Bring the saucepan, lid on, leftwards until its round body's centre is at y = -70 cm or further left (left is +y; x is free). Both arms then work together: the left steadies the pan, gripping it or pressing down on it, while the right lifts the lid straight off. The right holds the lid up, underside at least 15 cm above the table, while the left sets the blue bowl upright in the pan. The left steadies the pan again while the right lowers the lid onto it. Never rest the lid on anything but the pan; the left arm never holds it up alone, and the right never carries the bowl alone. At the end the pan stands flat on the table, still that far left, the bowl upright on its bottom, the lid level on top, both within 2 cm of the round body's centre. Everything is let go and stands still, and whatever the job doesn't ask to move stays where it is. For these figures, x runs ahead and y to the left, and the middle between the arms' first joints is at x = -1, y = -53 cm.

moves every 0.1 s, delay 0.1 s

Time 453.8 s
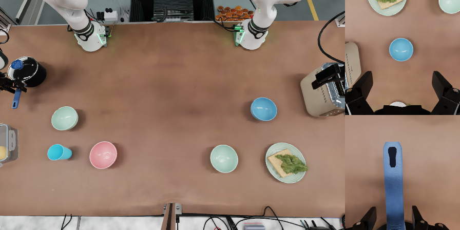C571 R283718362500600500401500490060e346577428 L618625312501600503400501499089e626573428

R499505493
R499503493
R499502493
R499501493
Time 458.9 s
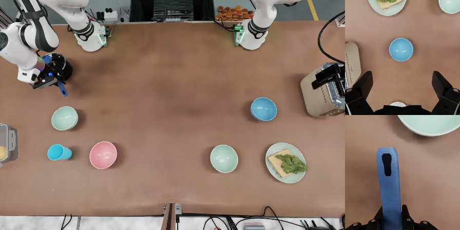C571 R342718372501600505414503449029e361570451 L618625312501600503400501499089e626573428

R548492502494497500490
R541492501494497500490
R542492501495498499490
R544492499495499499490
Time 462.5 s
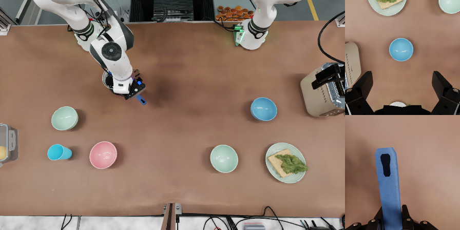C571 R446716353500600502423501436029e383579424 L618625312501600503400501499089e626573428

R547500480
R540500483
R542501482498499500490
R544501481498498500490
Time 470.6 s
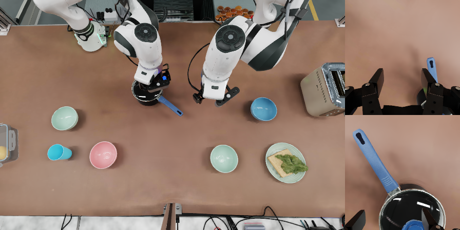C571 R477697351499600497405498468089e393583424 L532675327499600502418501443060e605581417

R479496521503507499500 L469522495499494499500
R479496522503508498500 L468523494499493499500
R477496524504509498500 L463526495498492499500
R479496522503507498500 L470520494498494499500
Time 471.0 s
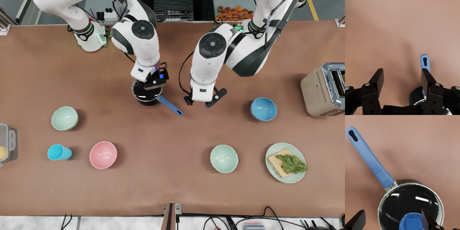C571 R474696353498600497403498474089e391581426 L523682329499600502422501438060e601584414

R478495522503507498500 L469523495498494499500
R477495523503508498500 L468524494498494499500
R476495524503508498500 L467526494498493499500
R478496522503507498500 L472521494498495499500
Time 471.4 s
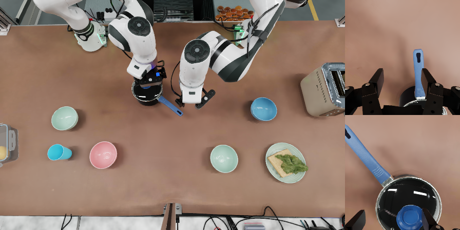C571 R471695356498600498402498480089e389579429 L514690330499600502426501433060e596589410

R479496522503506498500 L475520493498495499500
R479497522503506498500 L478517492498496499500
R480497521503506498500 L481515491497496499500
R481498520502505498500 L483513491497497499500
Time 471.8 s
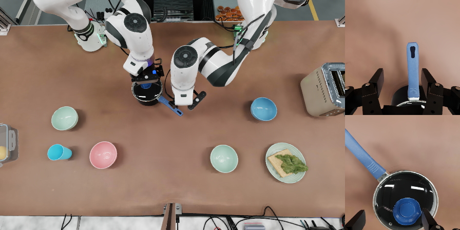C571 R468694359498600498401498485089e387577432 L507696331499600502428501430060e592593408

R482498518502505498500 L485511492497497499500
R483498518503504498500 L487508492498498499500
R483498517503504498500 L489507492498498498500
R484498516503503498500 L490506492498498498500
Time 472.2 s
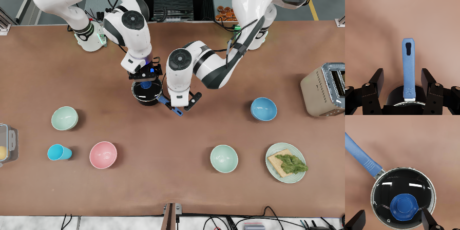C571 R467694360498600498401498489089e386576434 L503700332499600502430501429060e590596406

R484498516503503498500 L490507492498498498500
R484498516503503498500 L490507493498498498500
R485499515503503498500 L493505493498498498500
R486499514502503498500 L495503493498499498500
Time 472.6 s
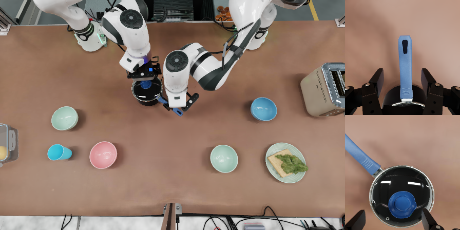C571 R465693361498600498401498490089e385576435 L501702331499600502431501428060e588598406

R488499514502502498500 L497501493
R488499513502502498500 L498500493
R488499513503502498500 L498499493
R488499513503502498500 L499500493
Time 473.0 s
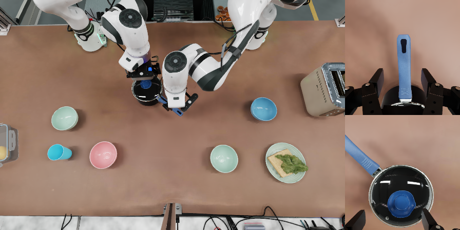C571 R465693361498600498400498491089e385575435 L500702331499600501431500428060e587599405

R489500513503502498500 L498500495
R488500513503502498500 L499501496
R488500513503501498500 L499500497
R488500513503501498500 L500500497
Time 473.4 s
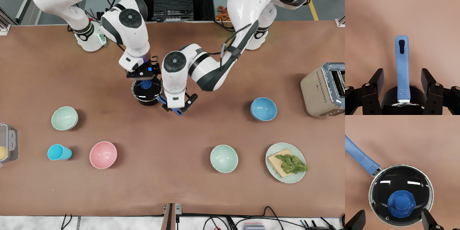C571 R465693362498600498400498491089e385575435 L500702330499600501431500428060e587599405

R489499513503501498500 L500500497
R489499512503501498500 L500500497
R489499512503501498500 L500500497
R489499512503501498500 L500500497
R489499512503501498500 L500500498
R489499512503501498500
R489499511
R492499509
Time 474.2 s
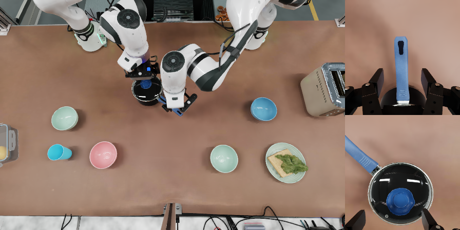C571 R463693363500600500400500493089e384575437 L500702330500600500431500428060e586600405

R496499506
R499500504
R501501503
R502502502
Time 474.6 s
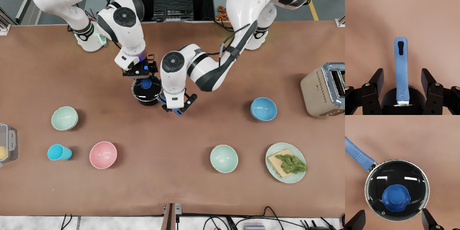C571 R462693364500600500400500493089e383574438 L500702330500600500431500427060e586600405

R502501502
R502501502
R502501502
R502512500 L502511500500498500500
R501523498 L504522500500497500500
R501522498 L504521500
R502527497 L502525500
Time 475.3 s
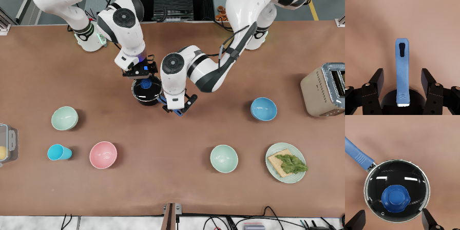C571 R461695364500600500400500493089e383574438 L501705330501600501433502426060e586601404

R504528497 L501525500499499502500
R505529496 L501523501
R504527496 L502521501
R504524495 L502517502499499501500
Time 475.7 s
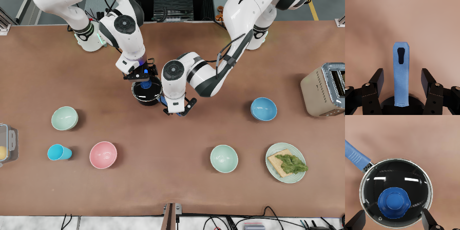C571 R461701365501600500400501493089e384575436 L501712329501600501433501425060e585603403

R503521495 L502513502
R503518495 L502511502
R502517495 L502510502
R501517494 L502510502
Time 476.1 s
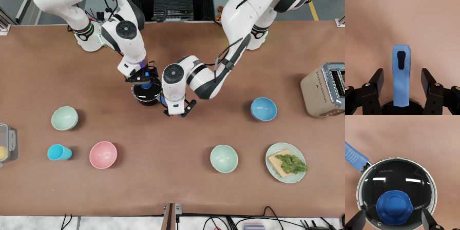C571 R462705365502600501400502493089e385576433 L501716329501600501434502425060e584605402

R501517494 L502511502
R501515494 L502508502
R501512494 L503505502
R501510494499499502500 L503503502
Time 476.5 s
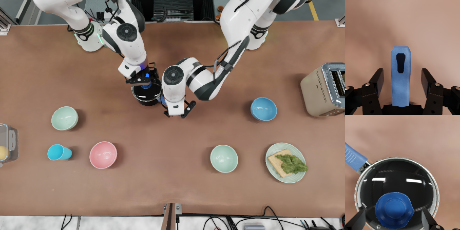C571 R462707365502600501400502493089e386577432 L501718329501600501434502425060e584606402

R501509494498499502500 L503501502
R501507494 L502501502
R501506494 L502501503
R500505495 L502501503
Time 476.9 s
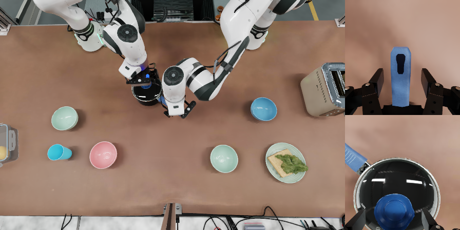C571 R462708365502600501400502492089e386577431 L501719329501600501434502425060e584606401

R500505495 L502501502
R500505495 L503501502
R500505495 L503501502
R500505495 L503501502
R501505496 L502501502
R502504497 L502501502
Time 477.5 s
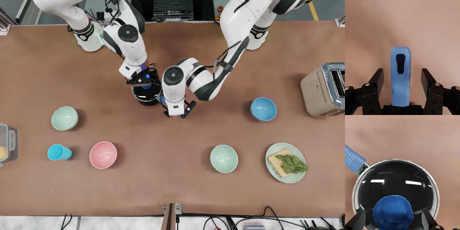C571 R462709364501600500400501492089e387577431 L501719329501600501434502425060e584606402

R502502497 L503500503
R503500498 L503500503
R502498498 L503499503
R502498499 L503499503
